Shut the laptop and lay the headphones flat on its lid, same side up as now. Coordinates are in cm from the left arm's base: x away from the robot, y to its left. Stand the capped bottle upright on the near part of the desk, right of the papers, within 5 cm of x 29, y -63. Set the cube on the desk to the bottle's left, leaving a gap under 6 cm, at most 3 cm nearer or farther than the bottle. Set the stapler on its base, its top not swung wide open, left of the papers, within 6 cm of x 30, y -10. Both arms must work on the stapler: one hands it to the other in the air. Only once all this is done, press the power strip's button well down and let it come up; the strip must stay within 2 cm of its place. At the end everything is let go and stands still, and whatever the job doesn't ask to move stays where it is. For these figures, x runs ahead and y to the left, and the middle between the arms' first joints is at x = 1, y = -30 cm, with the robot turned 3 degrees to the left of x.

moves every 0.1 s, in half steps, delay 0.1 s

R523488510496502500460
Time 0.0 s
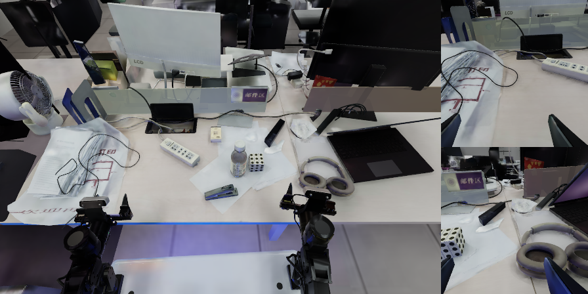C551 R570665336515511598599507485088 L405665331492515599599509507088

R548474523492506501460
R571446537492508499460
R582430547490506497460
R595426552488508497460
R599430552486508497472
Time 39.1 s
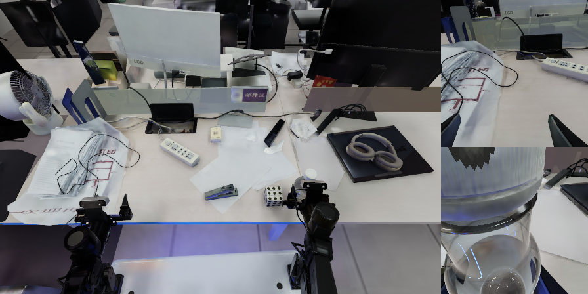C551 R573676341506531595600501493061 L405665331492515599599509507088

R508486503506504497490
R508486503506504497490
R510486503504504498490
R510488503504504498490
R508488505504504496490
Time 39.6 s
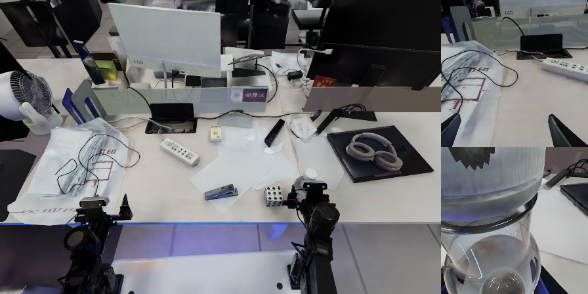C551 R573676341507531595600501493061 L405665331492515599599509507088

R506486505506504497490
R508486505506504497490
R510486505506506497490
R510486505506506497490
R510486503506504497527
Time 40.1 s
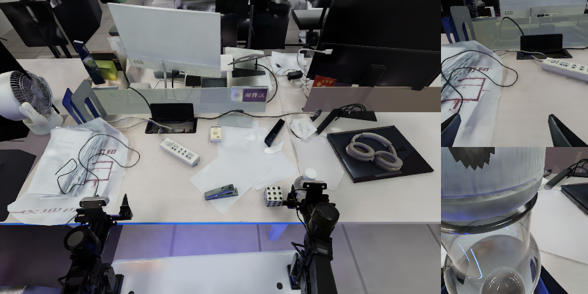C551 R572676341506531595600501493061 L405665331492515599599509507088

R510486503506504497527
R510486503504504496523
R508488505504504498505
R508488505504504498500
R508486505506504497500
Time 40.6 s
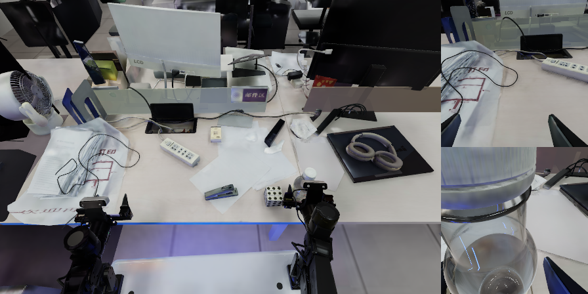C551 R573676341507531595600501493087 L405665331492515599599509507088

R508484505506504497500
R506480483496502498500
R504478462486502499500
R497480433470498501500
R491488415460494502500
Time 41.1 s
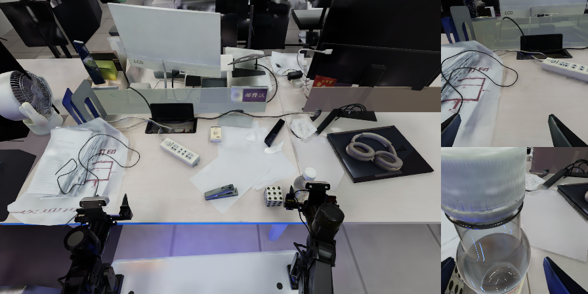C551 R573672337507535593600500493087 L405665331492515599599509507088

R464468418462478500500
R437450429466462497500
R415428445474450495500
R408424454479446494500
R402436474483438494500
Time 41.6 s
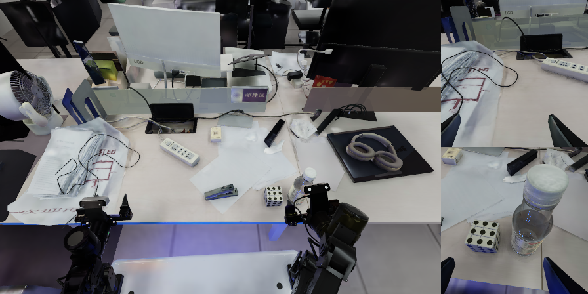C551 R561659320486557581599500517087 L405665331492515599599509507088

R403450488485434492500
R410480517489434491500
R416500540493434491500
R421520564499434492481
R420526576505430494481
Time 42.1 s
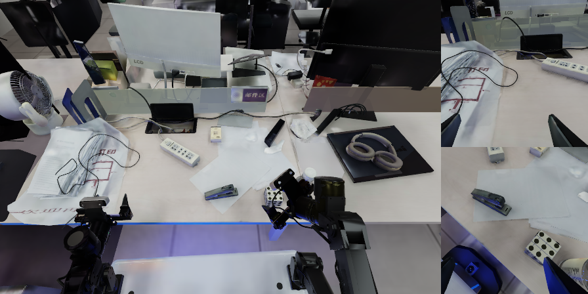C551 R537653321448568552573503568083 L405665331492515599599509507088

R417530580508428497489
R417532580510426499500
R430548577512424499500
R442560574510422501500
R465574563510428503500
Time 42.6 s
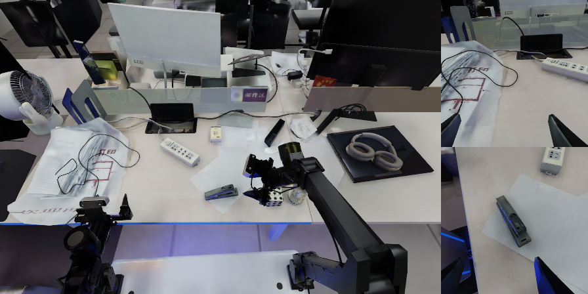C551 R519667340429570510519505598069 L405665331492515599599509507088

R483578549510436505500
R497566530508452505500
R504548522508464505500
R503522510506480505500
R502506504504492502500
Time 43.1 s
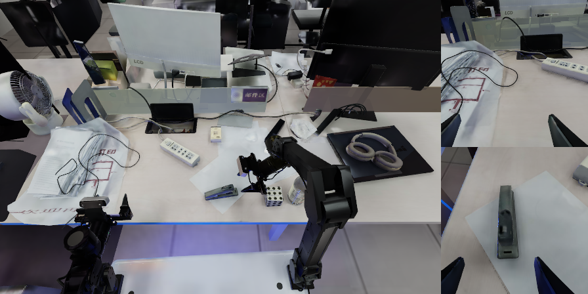C551 R517680347427567487485503599069 L405665331492515599599509507088

hold
hold
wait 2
R488516501500498502500
R478532500
R468548499500496500500
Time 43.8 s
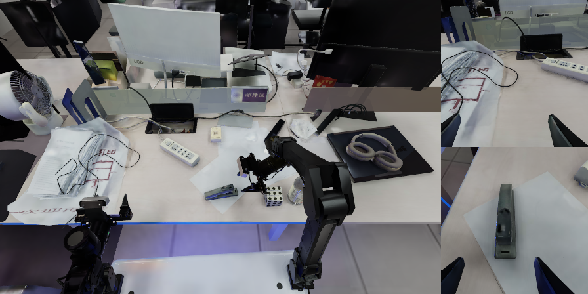C551 R516682347427567486482501598069 L405665331492515599599509507088

R466554500
R468554501
R470550501
R474540499 L515496508494516501500
R478536500 L533490515486530501500
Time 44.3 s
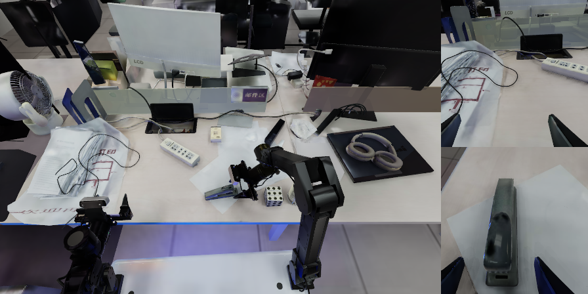C551 R509693346427566484480501598069 L405666331492516598599509506088

R484528500 L558478524482552502500
R490522501 L573472530479566504500
R496514502500502498460 L583476531479574506500
R500508502500500498460 L590480527479578508500
R500506500500500498460 L594488522477578512500
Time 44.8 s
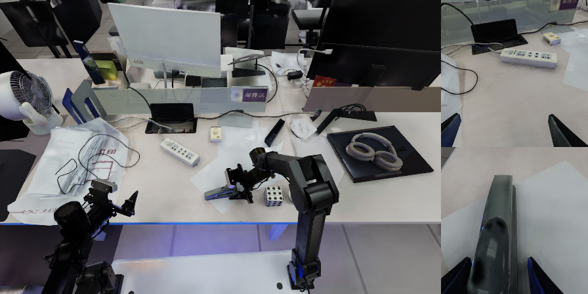C551 R506697346427566485481501598046 L419662337533534588593507463088

R500506500500500498464 L599494518476578514500
R498484500500500498467 L603502515478578514500
R496460500500500498467 L605506511480578516500
R486426499500504498467 L610512505484578518480
R474400499500508502490 L610516501486578519480
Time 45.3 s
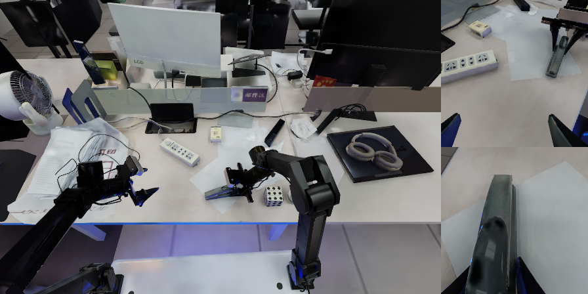C551 R506692346428568485481502598034 L445662344572555542549504413080

R456408494500518504490 L605520497488574519489
R445426490498526504490 L597518494490568517500
R444458492498528502490 L573514491493552513500
R452476499500528502490 L549510491493538511500
R473490505502518502490 L523506490495520508500
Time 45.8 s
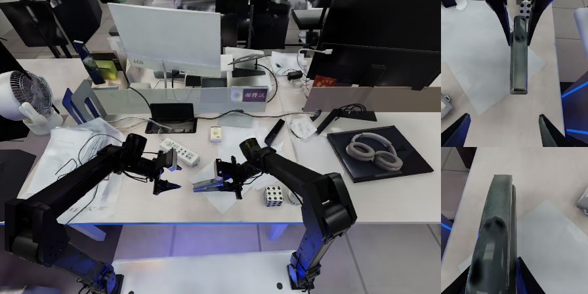C551 R495679343427569495496503600034 L465665345575566503503501400069

R487490511504510504490 L507502491496508502500
R495490510506504505490 L499500490
R495490508506502503490 L501498492
R495488510506500503490 L501498492
R495488510506500505490 L501498492
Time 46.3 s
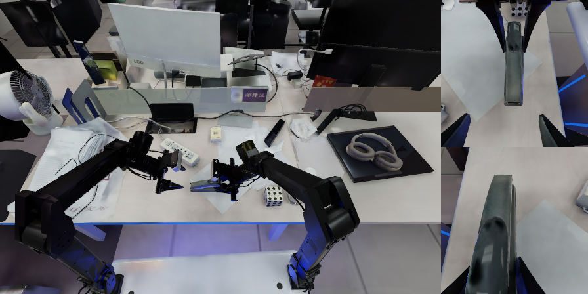C551 R494679343428569498500504600034 L466666345574567500500501400069

R495488510506500505490 L501498492
R493488507504500504490 L501498492
R493488507506500505490 L501498494
R493488507506500505490 L500498496
R495488510506500505490 L502496498
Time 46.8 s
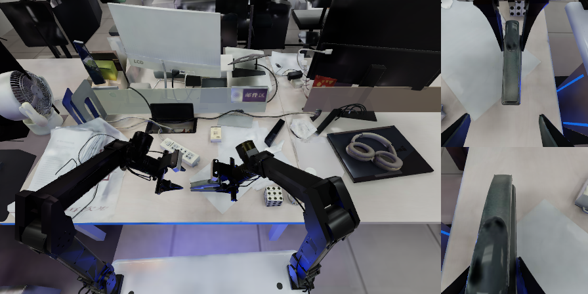C551 R494679343428569498500504600034 L466666344574567499500499400069

R495488510506500505490 L502496498
R493488507506500505490 L502496498
R493488507506500505490 L502498498
R495488510506500505490 L502498498
R495488510506500505490 L502496498
R493488507506500505490 L502496498
R493488507506500505490 L502496498
R495488510506500505490 L502498498
R495488510506500505490 L502498498
R493488507506500505490
R493488507506500505490
R495488510506500505490
R495488510506500505490
R493488507506500505490
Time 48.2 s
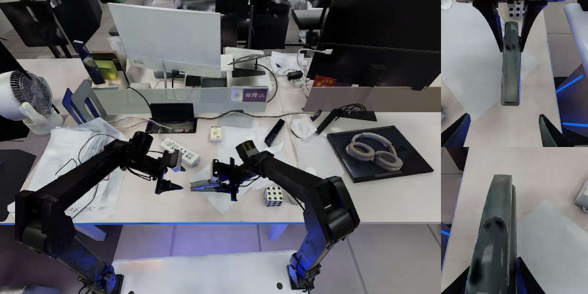C551 R494679343428569498500504600034 L466666344574567499499499400069

R493488507506500505490 L510510499
R495488508506500505490 L520522498
R495488510506500505490 L534536498
R493488509506500505490 L540546500
R493488507506500505490 L542548502
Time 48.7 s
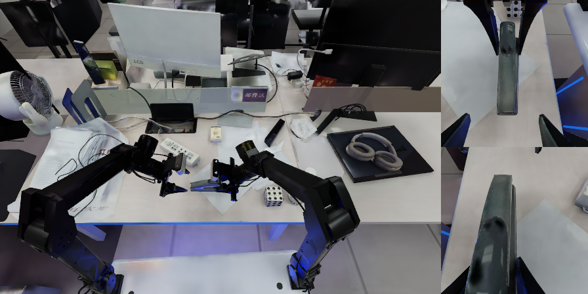C551 R494679343428569498500504600034 L470670343575566498498499400069

R495488508506500505490 L538548506
R495488510506500505490 L529536507
R493488509506500505490 L519528506
R493488507506500505490 L509514507504496504460
R495488508506500505490 L501508506502498504460
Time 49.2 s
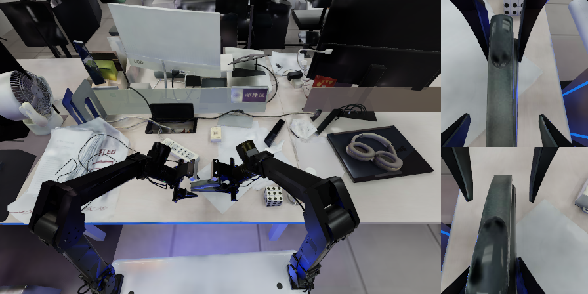C551 R494679343428569498500504600034 L478678342575566498498499400063

R495488510506500505490 L497506506502498504460
R493488507506500505490 L497506506502498504464
R493488509506500505490 L498504504500498502472
R495488510506500505490 L498504504500498502472
R495488510506500505490 L498504502500498502472
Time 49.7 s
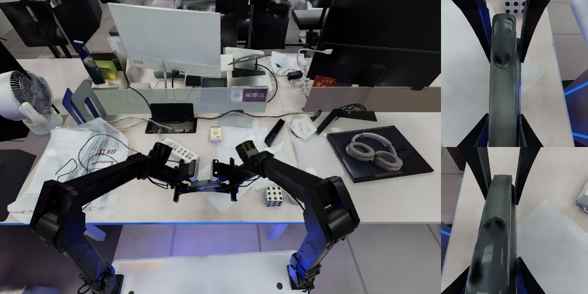C551 R494679343428569497500504600034 L478679343575566498498499400029

R493488509506500505490 L498504502
R493488509506500505490 L498504502
R493488509506500505490 L498504502
R495488510506500505490 L498504502
R495488510506500505490 L498504502
R493488509506500505490 L500504502
R493488507506500505490 L500504502
R493488507506500505490 L498504502
R495488510506500505490 L498504502
R495488510506500505490 L498504502
R493488507504500504490 L498504502
R493488507504500504490 L498504502
R493488507504500504490
R495488508504500504490
R495488508504500504490
R493490507
R493490505
R493490505
R493490505
R493490505
R493490505
R495490508
R495490506
R493490505
R493490505
R493490505504500504537
R493490505504500504537
R498494504504500502531
R506510497498502496511 L516472498503506486490
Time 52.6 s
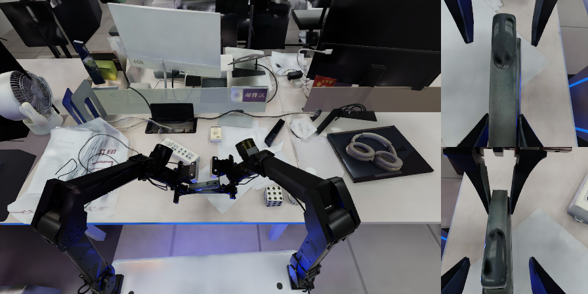C551 R493676345425566499500500600064 L476683343570572499502497400029

R509514495497502494500 L518470500505506486490
R509514495497502494500 L516474500505506488490
R509514495497502494500 L512476501505506488490
R525500494497502494500 L512478501503506488490
R541486494497502494500 L514478501503506488490
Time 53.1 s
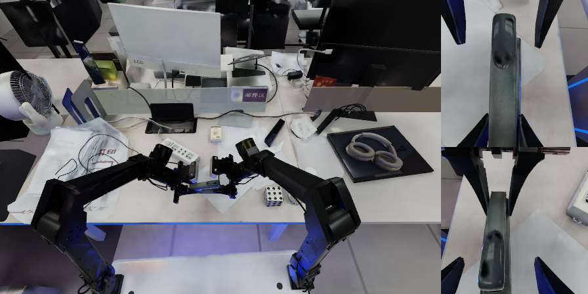C551 R493675345425566500500500600069 L476682343571571499502497400029

R556468482498512496500 L486478495503498490490
R564460468498520500500 L455482491503490492490
R558462448498540504519 L417484487503480494490
R547472434495554506519 L399488486505476494490
R536478441497562506511 L389490485505472494490
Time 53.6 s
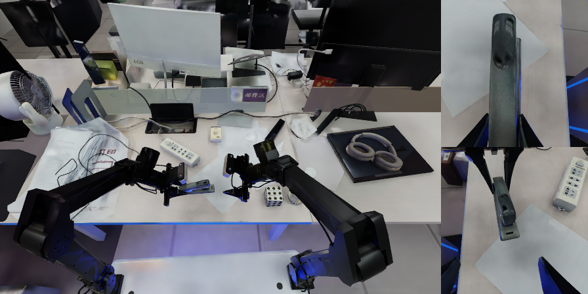C551 R504663336423561517521499598086 L461682341570571509516498401029

R533484455497562506500 L385490484504472496490
R529496471496552504500 L393496483504476496490
R526502481496542502500 L403504482505480494490
R519512496496526496500 L427524484505486492490
R514516505497516494500 L445536490505490492490
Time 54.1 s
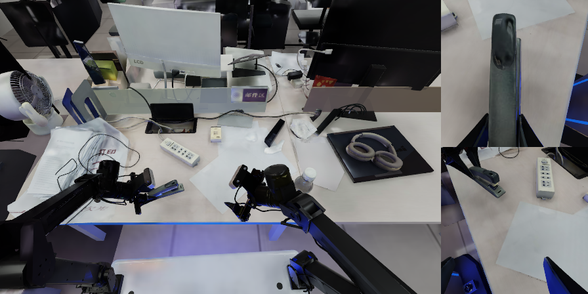C551 R508657327428555541550501587087 L434685337563573526540498408029

R513520509497510492500 L470540497507498493490
R511518507497508492500 L484540502507502493490
R512518505499506492500 L497532506509504491490
R512518505499506492500 L502528504509504491490
R512518505499506492500 L506518505507504493490
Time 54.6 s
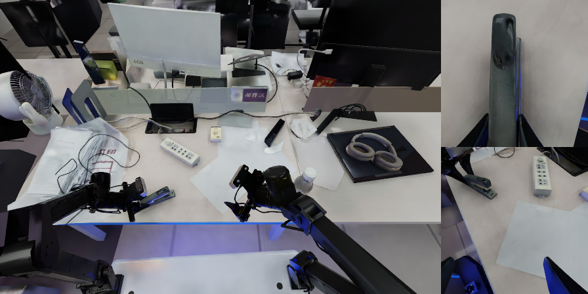C551 R508657327428556542551501586087 L428696337563572528543498410029

R512520505499506492500 L502516502
R509520507499506492500 L500514500
R509520507499506492500 L498512496
R511518507499506492500 L497512494
R511518507499506492500 L497512494
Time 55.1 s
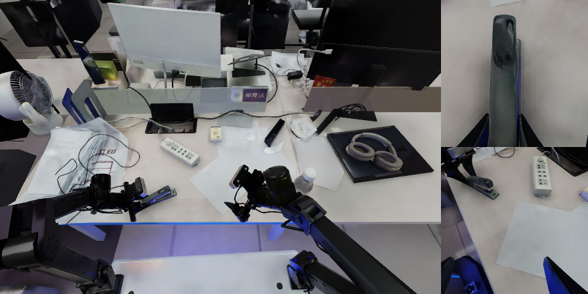C551 R508657327428556542551501586087 L429696338566569530542500409029

R511518507499506492500 L497512494
R510518505499506492500 L495512493
R510518505499506492500 L495512493
R511518507499506492500 L497512494
R511518507499506494500 L497512494
R511518507499506494500 L497512494
R510518505499506494500 L497512494
R508516505499504494500 L497512494
R510516505499506492500 L497512494
R510516505499506492500 L497512494
R510516505499506492500 L495512493
R509516507499506494500 L495512493
R511516507499506494500 L497512494
R511516507499506492500 L497512494
R510516505499504492500 L497512494
R510516505499504494500 L497512494
R510516505499504494500 L497512494
R508516505499504494500 L495512493
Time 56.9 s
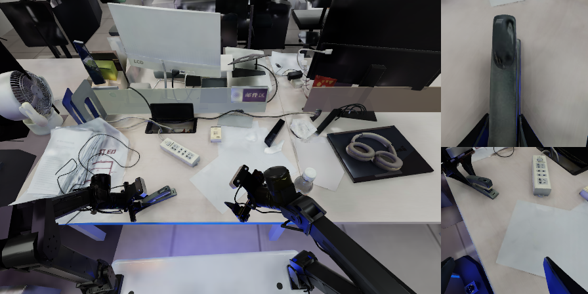C551 R508658327429556542551502586087 L429696338566569530542500409029

R508516505499504492500 L495512493
R510516505499506492500 L497512494
R510516505499506492500 L497512494
R510516505499506492500 L497512494
R511516507499506492500 L497512494
R511516507499506492500 L497512494
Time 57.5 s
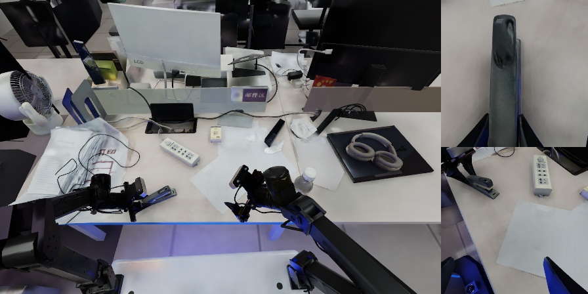C551 R508658327429556541551502586087 L429696338566569530542500409029

R511516507499506492500 L495512493498500504540
R510516505499506492500 L495512493498500504540
R510516505499506492500 L499510494498502504536
R511516507499506492500 L500504498500502502516
R511514507499506494500 L500504498
R511514507499506494500 L498506498
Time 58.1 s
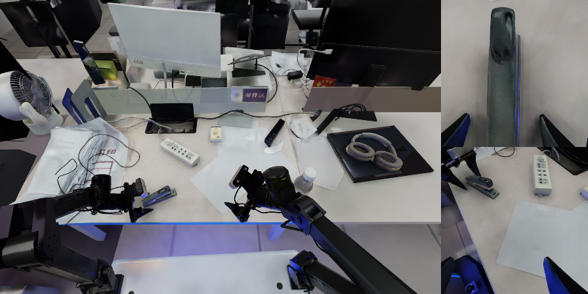C551 R508658327429556541551502586087 L428697337565570530542499409070

R510516505499504494500 L498506498
R510516505499504494500 L498504496
R508514503499504492500 L493482493
R508516503499504492500 L487460491
R510516505499506492500 L479430486
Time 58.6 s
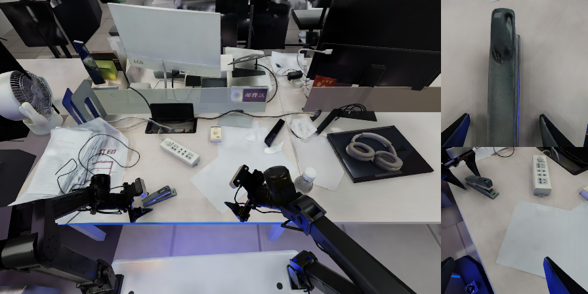C551 R508658327428556541551502586087 L427694337565570530542500409070

R511516507499506492500 L476412481
R511516507501506492500 L483410508495494506500
R511516507499506492500 L494414536493486509500
R511516507499506492500 L508444577488474517500
R511516507499506492500 L517470604486466523500
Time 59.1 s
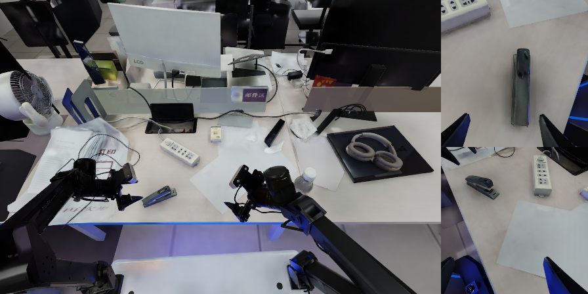C551 R508658327428556541551502586087 L424676343559574533547502412070

R510516505499506492500 L522486621485460527460
R510516505499506492500 L519486629487456529460
R511516507499506492500 L517484626487456529460
R511516507499506492500 L516486622487456529463
R512516505499506492500 L515496610487462525475
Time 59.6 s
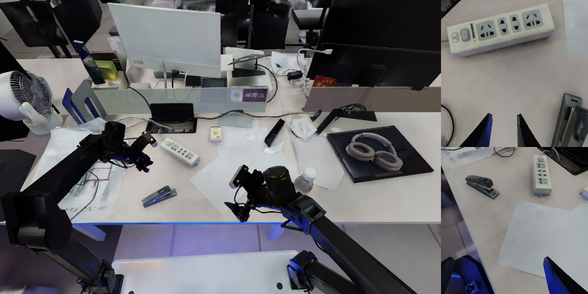C551 R508658327429556541551502586087 L431670375528588538571507430008

R512516505499506494500 L514504602488466523492
R511516507499506492500 L513520586490474519500
R510516505499504492500 L514532576492480515500
R510518505499504492500 L512542562493486511500
R510516505499506494500 L511544551495490508500
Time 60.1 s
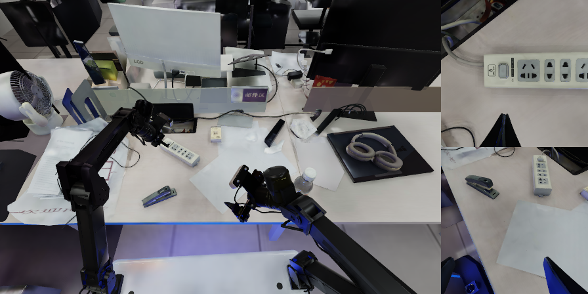C551 R508658327429556541551502586087 L435676398510593536582513444000

R510516505499506494500 L510540537498496504500
R510516505499506494500 L511534531
R509516507499506492500 L508524523
R511516507499506492500 L504518519
R511518507499506492500 L501506512
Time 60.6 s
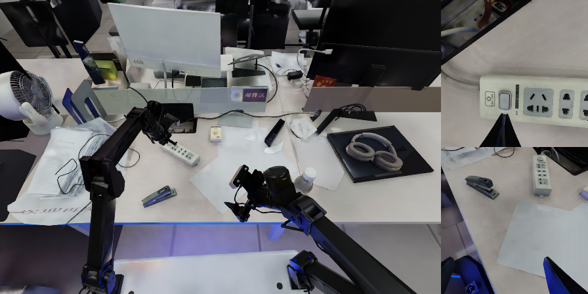C551 R508657327429556541551502586087 L438684404508594534583513445000

R511516507501506492500 L499500506
R509516507501504492500 L498496504
R511516507499506492500 L498496504
R509516507499506492500 L498496504
R510516505499506494500
R511516507501506492500
